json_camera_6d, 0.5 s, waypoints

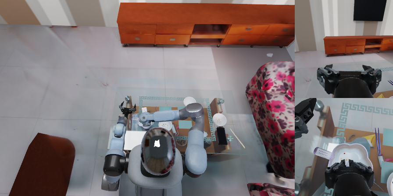R -27 207 1448, -5 21 98, 99 -12 8, 14. L -155 37 1391, 18 -69 70, 98 18 -8, 103. Camera 1384, 1 -48 -88
{"right": {"position": [-0.027, 0.207, 1.448], "rotation": [-0.133, -0.971, 0.197, 0.990, -0.120, 0.079], "gripper": 0.014}, "left": {"position": [-0.155, 0.037, 1.391], "rotation": [0.066, -0.701, -0.710, 0.981, 0.176, -0.082], "gripper": 0.103}}

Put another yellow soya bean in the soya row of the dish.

{"right": {"position": [-0.014, 0.188, 1.402], "rotation": [-0.134, -0.971, 0.197, 0.990, -0.120, 0.079], "gripper": 0.014}, "left": {"position": [-0.155, 0.037, 1.391], "rotation": [0.066, -0.701, -0.710, 0.981, 0.176, -0.082], "gripper": 0.103}}
